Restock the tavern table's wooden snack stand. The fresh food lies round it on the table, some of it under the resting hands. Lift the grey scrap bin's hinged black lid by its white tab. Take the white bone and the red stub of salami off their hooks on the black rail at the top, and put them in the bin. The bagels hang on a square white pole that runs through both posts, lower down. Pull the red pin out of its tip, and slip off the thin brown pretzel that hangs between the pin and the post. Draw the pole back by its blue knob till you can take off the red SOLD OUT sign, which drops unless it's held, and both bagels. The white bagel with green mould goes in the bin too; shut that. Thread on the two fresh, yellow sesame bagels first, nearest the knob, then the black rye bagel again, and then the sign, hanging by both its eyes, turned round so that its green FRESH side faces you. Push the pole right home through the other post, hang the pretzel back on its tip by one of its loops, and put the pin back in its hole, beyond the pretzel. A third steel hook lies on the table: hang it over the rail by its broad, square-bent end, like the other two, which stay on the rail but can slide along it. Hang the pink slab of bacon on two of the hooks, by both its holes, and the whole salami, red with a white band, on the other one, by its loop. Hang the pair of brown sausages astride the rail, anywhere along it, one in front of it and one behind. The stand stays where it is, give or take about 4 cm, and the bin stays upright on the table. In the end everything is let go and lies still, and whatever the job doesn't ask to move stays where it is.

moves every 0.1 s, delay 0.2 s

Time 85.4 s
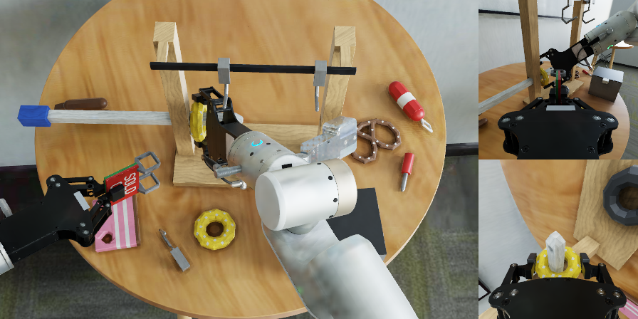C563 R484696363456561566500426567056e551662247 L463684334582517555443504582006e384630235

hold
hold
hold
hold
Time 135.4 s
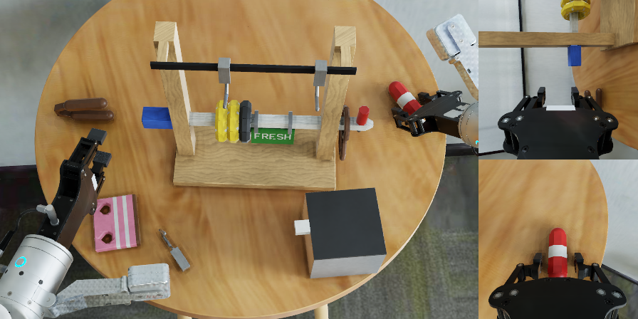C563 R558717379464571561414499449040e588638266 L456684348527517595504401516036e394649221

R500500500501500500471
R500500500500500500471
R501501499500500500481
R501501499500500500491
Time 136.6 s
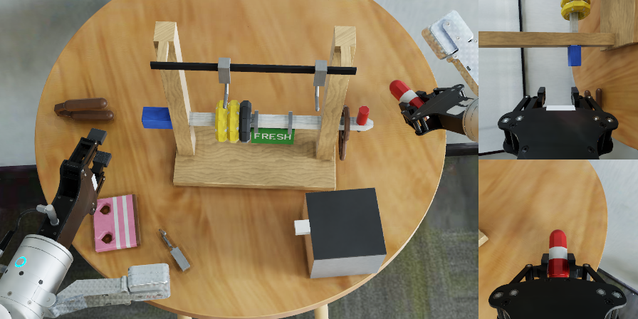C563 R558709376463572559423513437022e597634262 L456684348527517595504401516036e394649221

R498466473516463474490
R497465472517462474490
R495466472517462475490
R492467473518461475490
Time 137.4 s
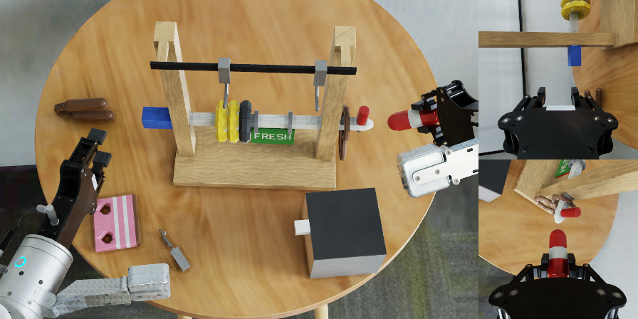C563 R552684355458575551545566440022e617613254 L456684348527517595504401516036e394649221

R468479480522462477490e502493499
R463479482523462478490
R459482484524462478490
R455485484524463478490
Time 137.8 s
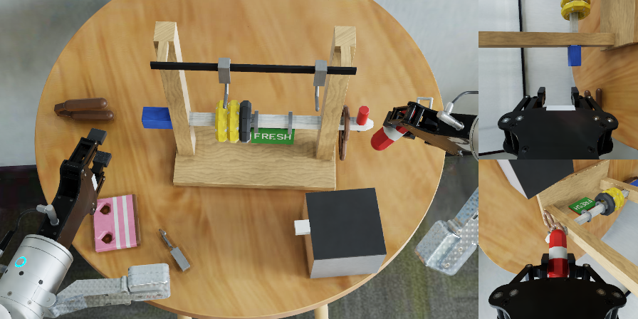C563 R541675348456574551586551500022e618608253 L456684348527517595504401516036e394649221

R456488485522466479490
R457489486520468480490
R468492490515477486490
R478494492510485492490
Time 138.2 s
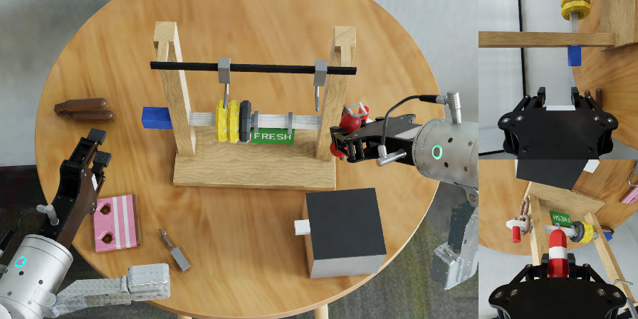C563 R524670343454572553582511556022e615605258 L456684348527517595504401516036e394649221

R491498496504493496490
R496499497
R498499499
hold
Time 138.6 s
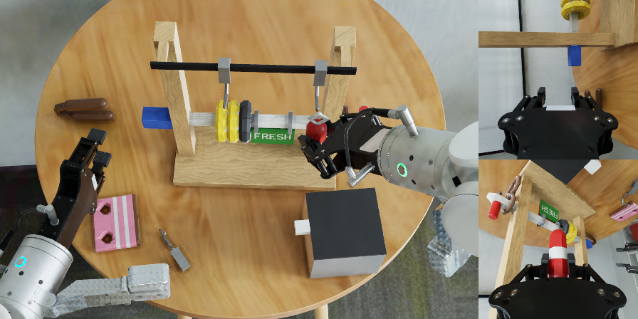C563 R519669342453571553575500567022e612603261 L456684348527517595504401516036e394649221

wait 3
R500502505
R501504510499500500490
R502506513
R502507514
R501507513
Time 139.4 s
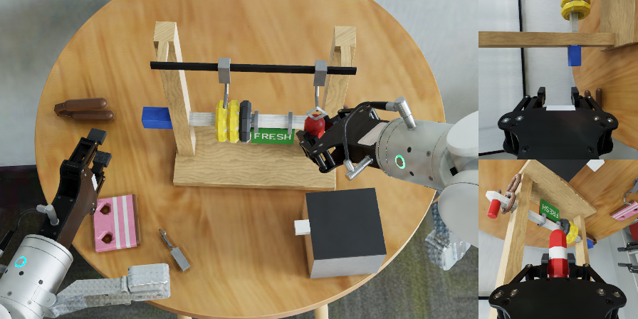C563 R519670345452571552574501567022e611603262 L456684348527517595504401516036e394649221

R500509512
R500510509
R501511506
R501507502
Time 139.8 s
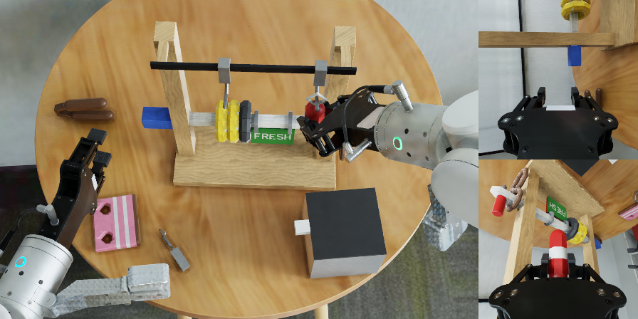C563 R519672350453571552574501567022e609604264 L456684348527517595504401516036e394649221

R500504500
R499502499
R500502499
R500502499
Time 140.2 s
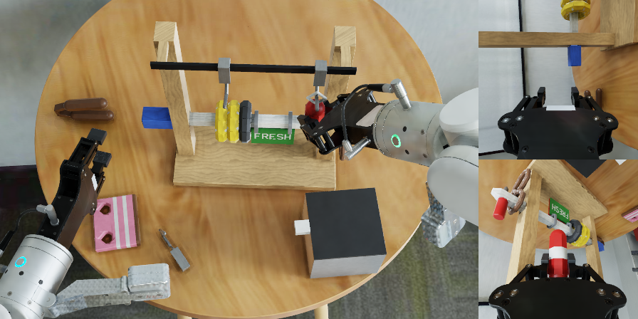C563 R519674351453571552574501567022e608605265 L456684348527517595504401516036e394649221

R500502499
R500502499
R500502499
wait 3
R500500500500500500514 L500500500500500500487
R500500500500500500512 L500500500500500500487
R500500500500500500509 L500500500500500500492
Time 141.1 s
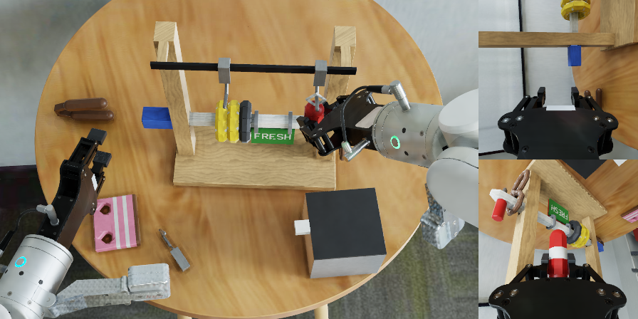C563 R519674351453571552574501567024e608605265 L456684348527517595504401516032e394649221

hold
hold
hold
hold
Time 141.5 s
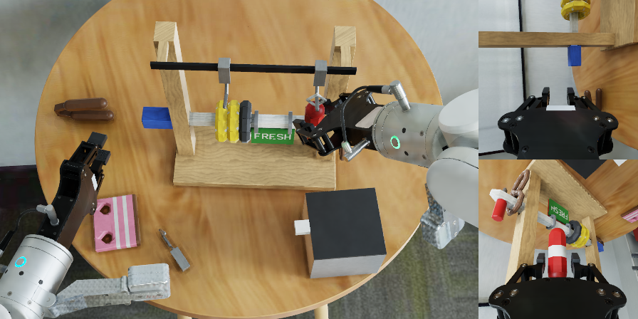C563 R519674351453571552574501567033e609605264 L456684348527517595504401516024e394648222

R504493496 L502503498496500503500
R509486492 L504505496492501507500
R512484492499504503500 L509506494485503511500
R512486494498507505500 L511509492480504515500
R518493496493516512500 L514507491478507517500
R523498497489525519500 L515509490475509518500
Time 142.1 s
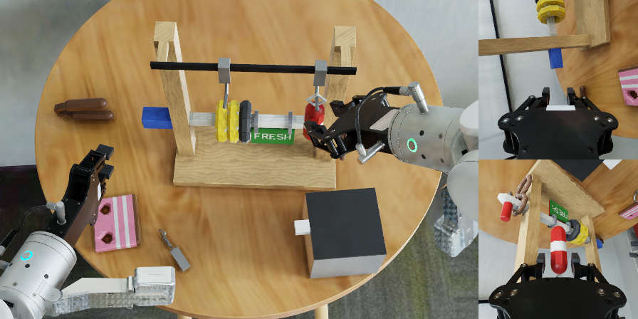C563 R523669347453571553578505563033e613604260 L458690344524542587521410538024e392645227

R529504498485530524500 L515508491474511517500
R530506497483533528500 L517508493474512515500
R532507499483534530500 L514510494474512514500
R531507498483532530500 L514510494474513512500
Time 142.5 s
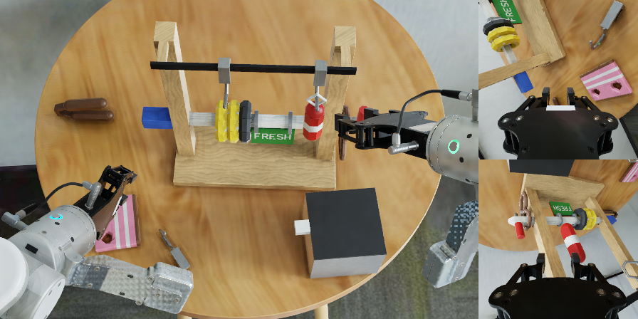C563 R534669347453565560587544521033e619608251 L463697338519579558549441564024e396642241

R530507498484529528500 L513511493473515510500
R528506498485527527500 L512512493472516509500e529466557
R520505498489519520500 L510511495475514507500e525448558
R514503499494511512500 L502509499479513508500
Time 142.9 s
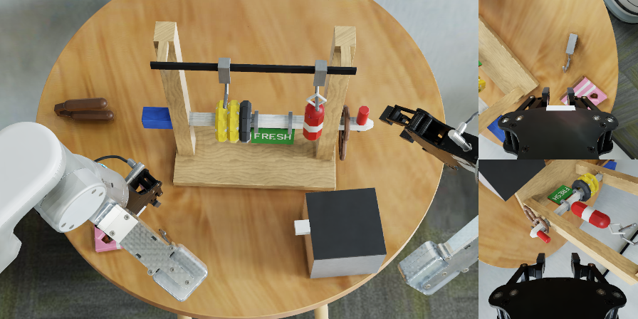C563 R545672346453558566557577472033e624611242 L471703331516598515571478567024e408636260

R505501500497505506500 L499507500485509506500
R502500500 L498504502490505504500e525474522
L496502502495502502500
L496500505
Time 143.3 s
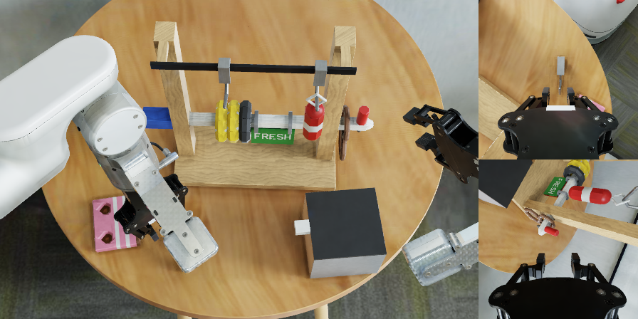C563 R549673346454557568546581463033e626612239 L473706329510599488581499558024e417622275

hold
hold
hold
L501507500
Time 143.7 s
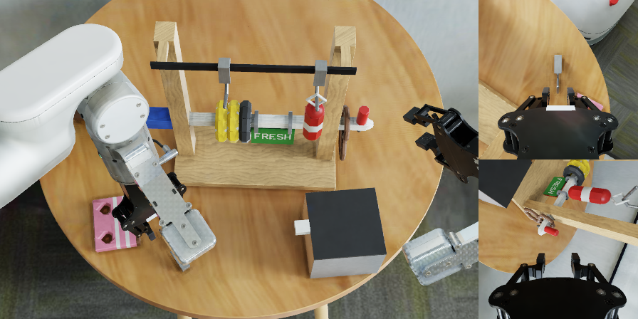C563 R549672346454557568546581463033e626612239 L472706330508599488581500558024e420620277

L502515499
L501519496
L500517496e505494504
L500510498e504491504
L495502501
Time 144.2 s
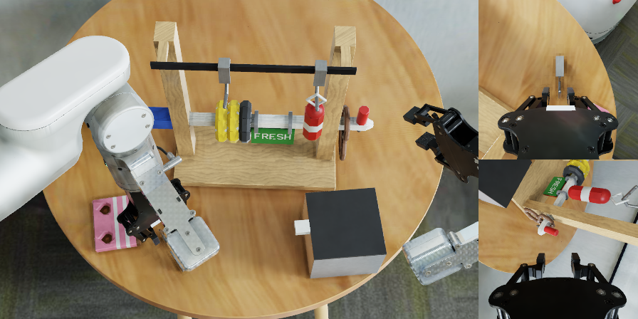C563 R549672346454557568546581463033e626612239 L474713329510599488581499559024e422620278

hold
hold
hold
L500500500500500500476
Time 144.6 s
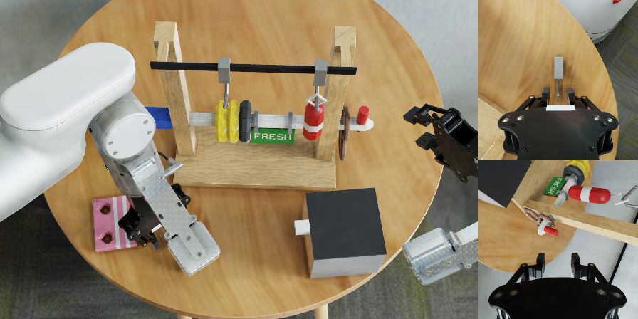C563 R549672346454557568546581463033e626612239 L473713329508599488581500558024e422619279

L500500500500500500476
L500500500500500500487
hold
hold
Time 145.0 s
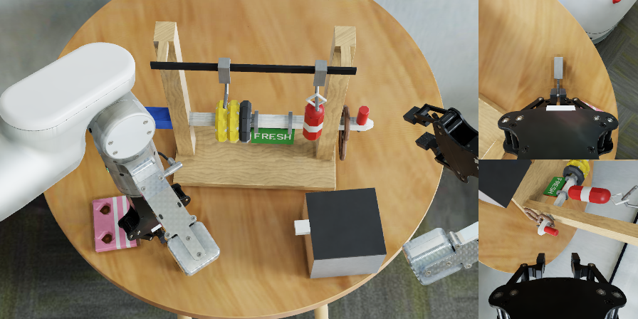C563 R549672346454557568546581463033e626612239 L473713329508599488581500558004e422618278

hold
L500493500
L501486500501499500497
L504481502508490501497
L508479502513483501497e475477495
L514479500518477499497e472478492
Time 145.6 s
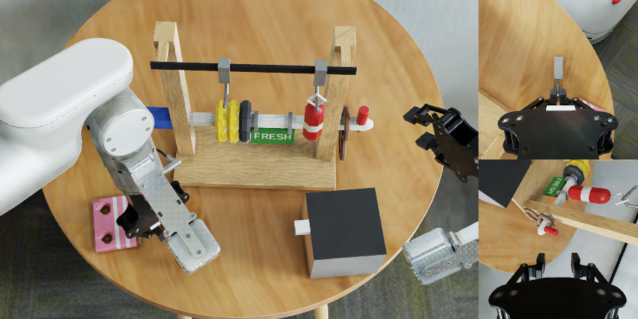C563 R549672346454557568546581463033e626612239 L473709330508600494577498564004e418616278

L513480501523472499497
L516482497524470495497
L519482496525470491497
L519483495525471487497
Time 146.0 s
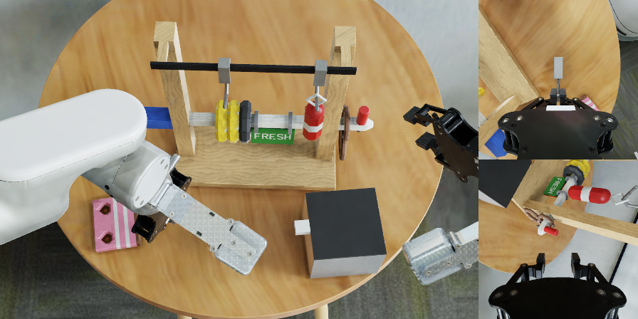C563 R549672346454557568546581463033e626612239 L478700333506595530543470585004e409614273

L520483494525472484497
L518485495524475479497
L514494493513486487497
L509495493512483488497e542599421
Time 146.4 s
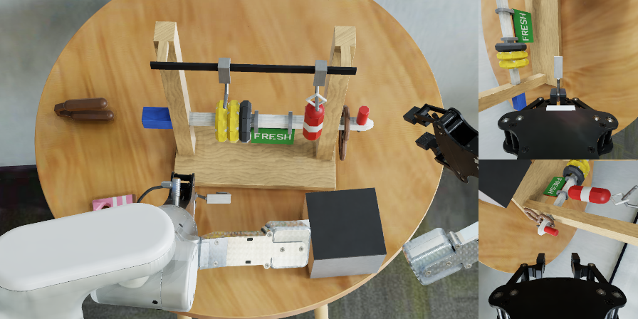C563 R549672346454557568546581463033e626612239 L486691334507573568496432573004e408631263

L515483501521476479497e565603398
L514481498527470468497e587598373
L502487496527470462497e591568368
L496491498525474462497e582532393
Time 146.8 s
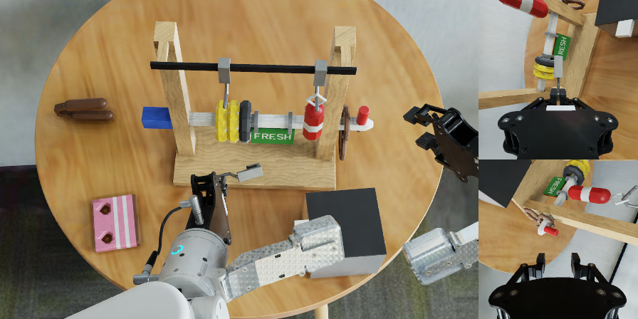C563 R549672346454557568546581463033e626612239 L496681336510550586467420551004e421657239

L499490502524481461497e561510432
L506486505524488462497e541501468
L509481511522494465497
L514475515522500466497
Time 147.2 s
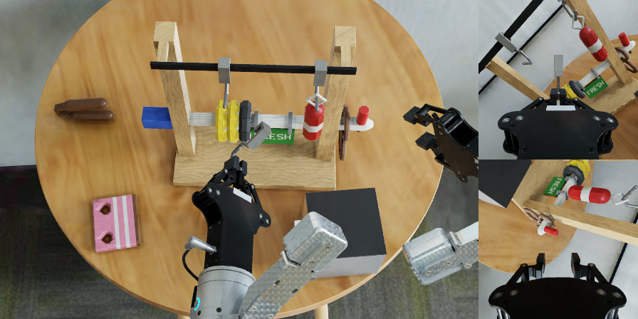C563 R549672346454557568546581463033e626612239 L498672338503510599418444508004e445670211

L512471519521503468497e505500531
L512472521518506471497e498499541
L511477517514506481497
L508485511509504488497
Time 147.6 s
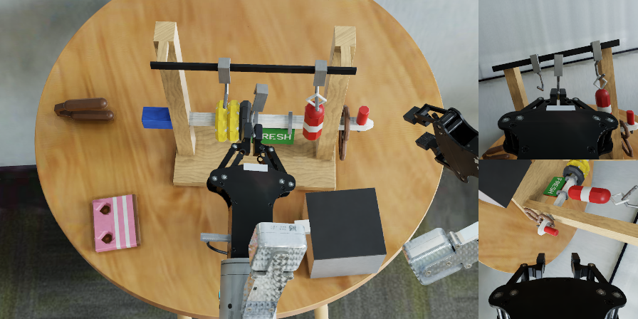C563 R549672346454557568546581463033e626612239 L503659344504478597401490502004e451669216

L504495505503502494497e495498515
L500500503e492499509
hold
hold
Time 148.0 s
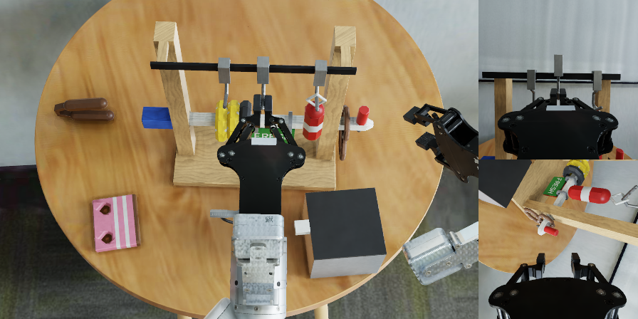C563 R549672346454557568546581463033e626612239 L505656347504470595400501505004e451669223

hold
L502500504501501500497
L502501508502500500497
L500502508e493497518
L499502507e488497518
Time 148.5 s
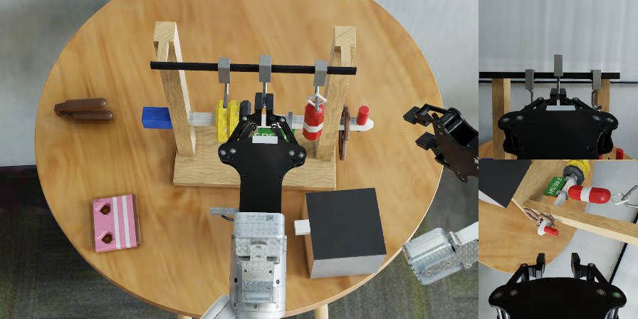C563 R549672346454557568546581463033e626612239 L506656349505469595400501505004e450669226

L501504503
L501506500
L500509499
L500510499e492498509
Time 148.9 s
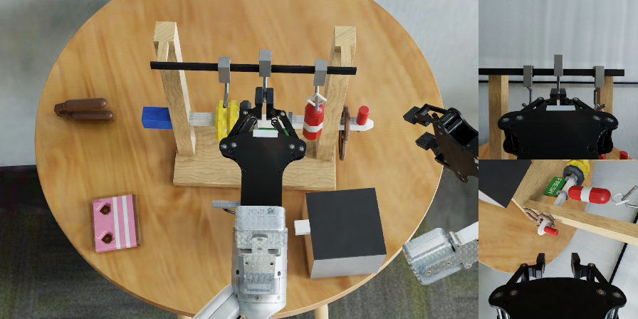C563 R549672346454557568546581463033e626612239 L506658350505469595400501505004e448668231

L500507499e492498509
L501503499
hold
hold
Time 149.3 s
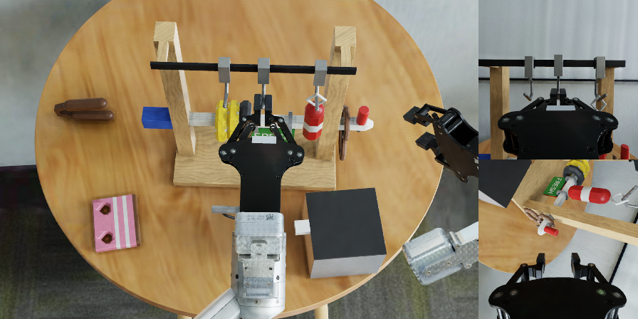C563 R549672346454557568546581463033e626612239 L505660350504469595400501505004e446667233

L501501499500500500532
L501501499500500500532
L500501500500500500524
L500500500500500500506
hold
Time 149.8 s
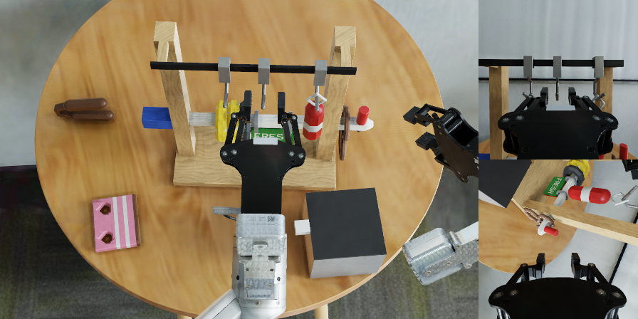C563 R549672346454557568546581463033e626612239 L506661350504469595400501505034e446667233

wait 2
L499502493
L499505486
L492514484494500500500
L485519485489499500500e478503485
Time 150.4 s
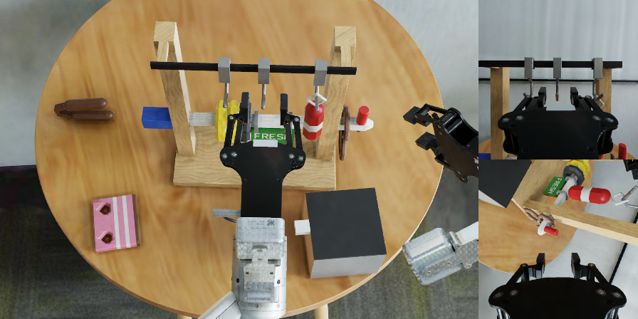C563 R549672346454557568546581463033e626612239 L506661347504468595400501505034e444668231

L472527488481498499500e470502480
L466534489475498498500
L458537490472497497500
L455538491470497497500
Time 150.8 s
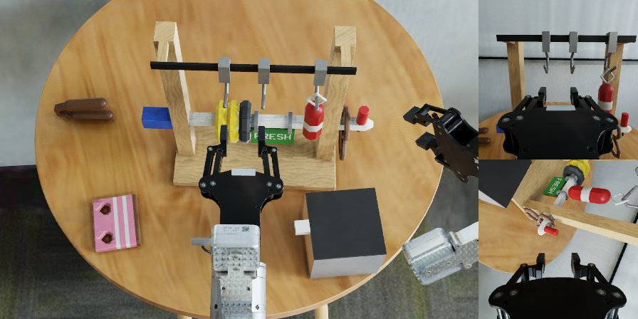C563 R549672346454557568546581463033e626612239 L496673343502496600400502502034e436668223

L454536491470496498500
L454535492470495498500
L454536492470495498500
L453535493471494499500
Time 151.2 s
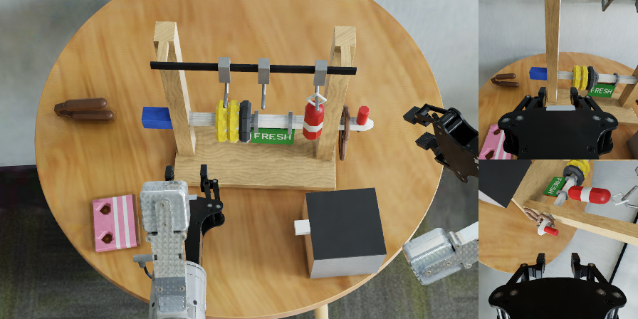C563 R549672346454557568546581463033e626612239 L478692339498542591400504496034e429668217

L455533494473494499500
L458531496475494499500
L468523498482495500500
L479514500488496499500
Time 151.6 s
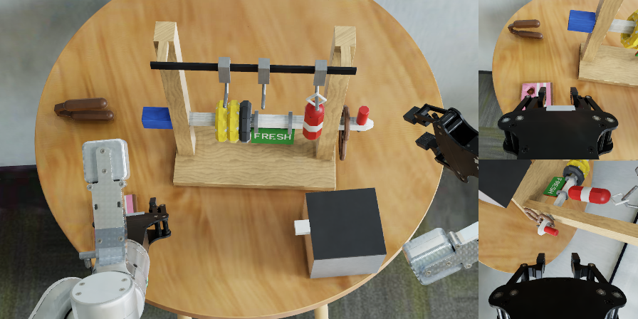C563 R549672346454557568546581463033e626612239 L461707335493576565401501489034e430668220

L491507500494498499500
L495501502
hold
hold
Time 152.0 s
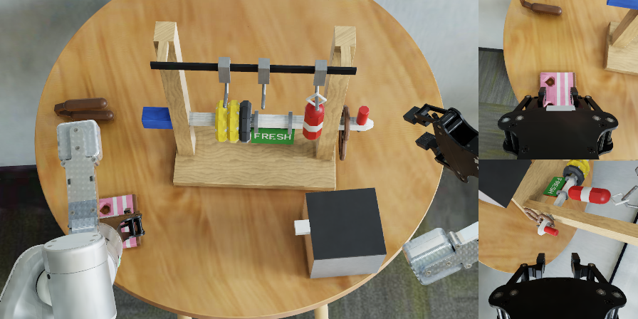C563 R549672346454557568546581463033e626612239 L456711335492582557401500486034e432668223

L499501500500500500536
L499500500500500500536
L499500500500500500524
L499500500500500500506
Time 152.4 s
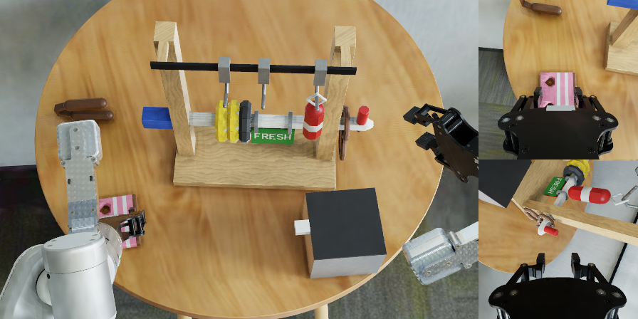C563 R549672346454557568546581463033e626612239 L456711335492582557401500486063e432668223

hold
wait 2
L499507502
L499513504
L498516504
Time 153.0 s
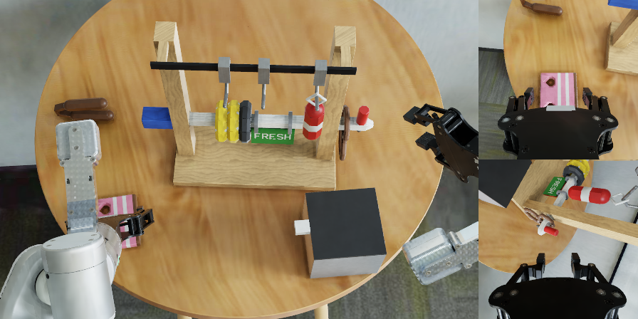C563 R549672346454557568546581463033e626612239 L456711336492582557401501486069e431668224

L499515504
L500509502
L500503500
L501500501e496499502
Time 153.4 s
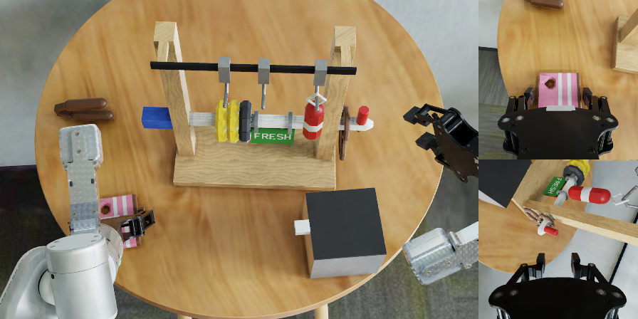C563 R549672346454557568546581463033e626612239 L455717337492582557401500485069e430667225

hold
hold
hold
hold
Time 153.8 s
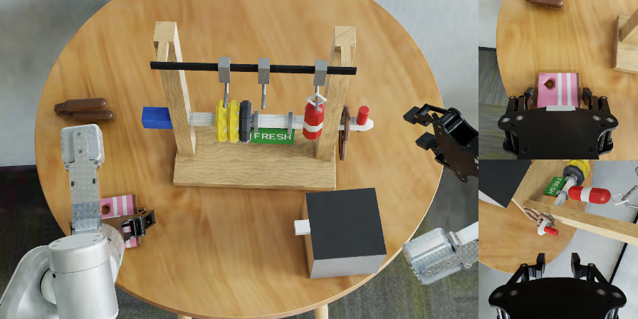C563 R549672346454557568546581463033e626612239 L455717337492582557401500486069e430667225

L500500500500500500480
L500500500500500500480
L500500500500500500487
L500500500500500500490
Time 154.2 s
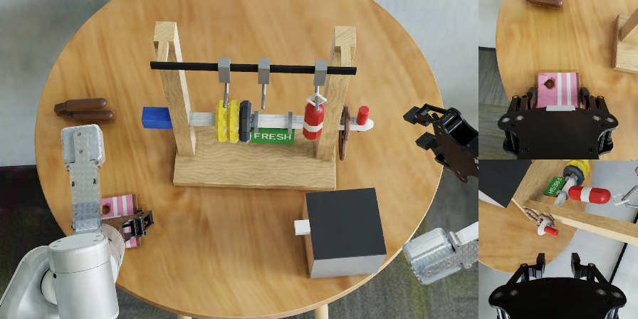C563 R549672346454557568546581463033e626612239 L455717337492582557401500486060e430667225

L500500500500500500490
L500500500500500500490
L501493499
L501485499501502500490
L509476501504513503490
L514472501507522507490
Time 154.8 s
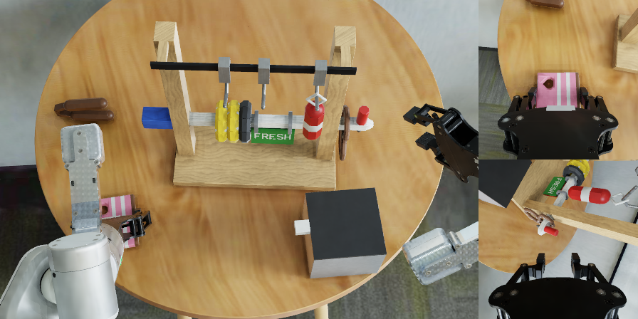C563 R549672346454557568546581463033e626612239 L456714337493582557401500487060e426666226

L522468502512530512490
L528466501515536516490e437466515
L531466500518538519490e440459519
L531465501521539520490
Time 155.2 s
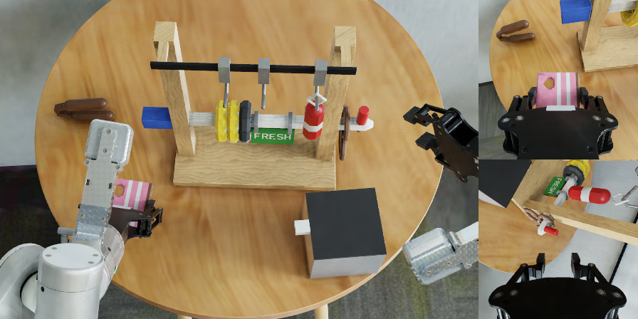C563 R549672346454557568546581463033e626612239 L464702338507572569405484526060e411659228

L533466500522536521490
L532465501525533521490
L535466501527531520490
L533467502529528521490
